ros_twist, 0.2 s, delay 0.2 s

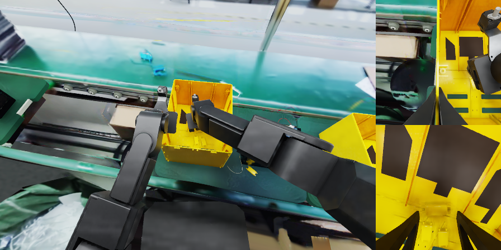R 555 -16 32, 12 2 -99, 19 -98 0, 50. L 521 107 154, 54 -8 -84, -14 -99 0, 3. Base. Camera 217 27 667, 48 0 -88, -1 -100 -1

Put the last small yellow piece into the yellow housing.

right_twist: {linear: {x: -0.008, y: -0.058, z: 0.183}, angular: {x: 0.01, y: -0.49, z: -0.03}}
right_gripper: {position: 0.052}
left_twist: {linear: {x: 0.000, y: 0.000, z: 0.000}, angular: {x: 0.00, y: 0.00, z: 0.00}}
left_gripper: {position: 0.000}
cmd_vel: {linear: {x: 0.000, y: 0.000}, angular: {z: 0.00}}
